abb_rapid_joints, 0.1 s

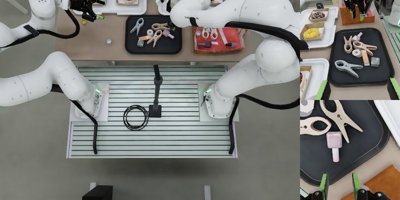R joints 38 -17 2 -143 0 128 -11, 332 -122 117, -1 0 -100, 78 -62 0, 41. L joints -54 -58 59 -157 -21 127 96, 352 251 216, -2 -90 -44, -100 2 0, 88. Camera -315 8 1108, 22 1 -98, 1 -100 -1
T_ROB_R: MoveAbsJ [38.3,-16.5,2.3,-143.1,0.1,127.9,-10.6], vmax, fine, tool0;
T_ROB_R: g_MoveTo 41.0;
T_ROB_L: MoveAbsJ [-54.4,-58.1,59.0,-157.4,-20.7,127.4,96.3], vmax, fine, tool0;
T_ROB_L: g_MoveTo 87.6;

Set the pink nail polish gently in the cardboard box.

T_ROB_R: MoveAbsJ [38.8,-15.6,2.5,-143.2,0.2,129.3,-11.5], vmax, fine, tool0;
T_ROB_R: g_MoveTo 41.2;
